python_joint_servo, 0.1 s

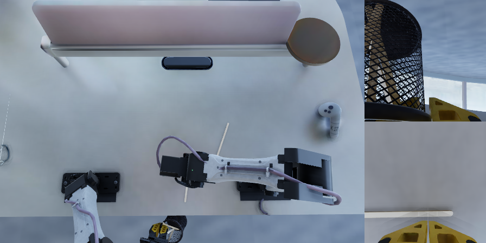R joints 82 93 52 -47 4 -1, 45 -43 24, 6 3 -100, 99 -12 6, 0. L joints -143 136 75 -58 -35 37, -161 64 -73, 67 -22 -71, 20 97 -11, 7. Camera 2 -2 846, 26 -2 -97, -1 -100 1
right.servo_j([1.439, 1.629, 0.915, -0.819, 0.068, -0.009])
right.gripper.move(0.000)
left.servo_j([-2.496, 2.380, 1.302, -1.009, -0.619, 0.642])
left.gripper.move(0.007)

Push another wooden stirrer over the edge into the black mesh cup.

right.servo_j([1.429, 1.640, 0.862, -0.750, 0.093, -0.038])
left.gripper.move(0.000)
